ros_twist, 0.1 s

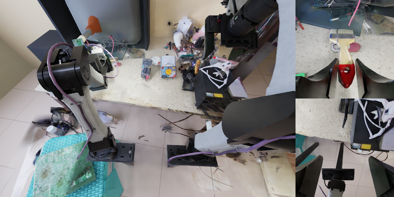R 276 -224 324, 51 1 -86, 0 -100 0, 87. L 500 288 107, 99 10 -12, 11 -99 7, 32. Camera -76 0 568, 56 4 -83, 4 -100 -2

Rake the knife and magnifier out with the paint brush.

right_twist: {linear: {x: 0.000, y: 0.000, z: 0.000}, angular: {x: 0.00, y: 0.00, z: 0.00}}
right_gripper: {position: 0.087}
left_twist: {linear: {x: -0.006, y: -0.023, z: -0.026}, angular: {x: -0.04, y: 0.29, z: -0.12}}
left_gripper: {position: 0.000}
